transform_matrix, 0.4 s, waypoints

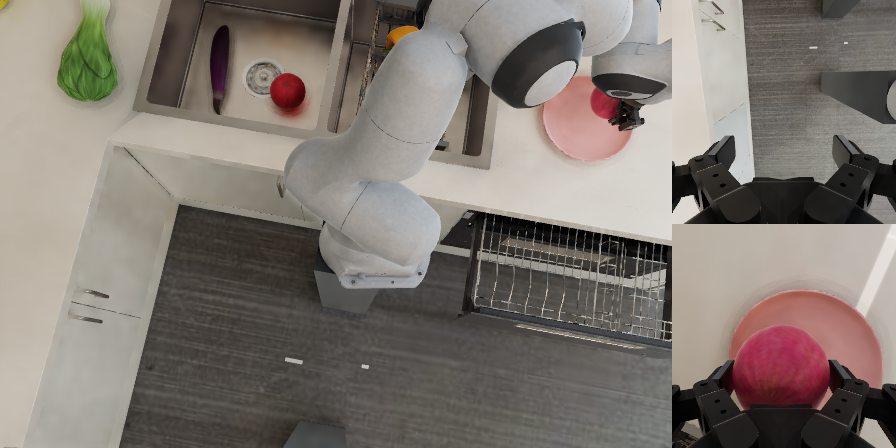R -457 -620 300, 3 -19 -98, -31 93 -19, 77. L 334 242 534, 1 -1 -100, -100 2 -1, 85. Camera -6 -7 1498, 4 -21 -98, -98 -18 0
right matrix: -0.951 -0.309 0.025 -0.457 -0.308 0.932 -0.193 -0.620 0.036 -0.191 -0.981 0.300; gripper: 0.077
left matrix: -0.018 -1.000 0.006 0.334 -1.000 0.018 -0.014 0.242 0.014 -0.006 -1.000 0.534; gripper: 0.085

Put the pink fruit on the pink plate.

right matrix: -0.954 -0.300 0.028 -0.484 -0.299 0.932 -0.205 -0.622 0.036 -0.204 -0.978 0.293; gripper: 0.037
